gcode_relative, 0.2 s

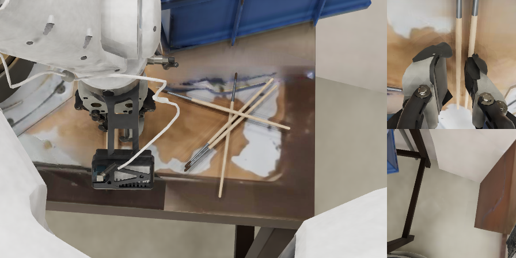R 455 -237 298, 81 13 -57, 17 -99 1, 120. L 350 273 12, 0 -1 -100, -9 100 -1, 12. Camera -16 200 845, 40 -3 -92, 7 -100 6

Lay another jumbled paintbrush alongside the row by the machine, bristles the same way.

T2 G91 G1 X0.7 Y-0.5 Z2.0 A0.0 B0.0 C-0.2 S18.0
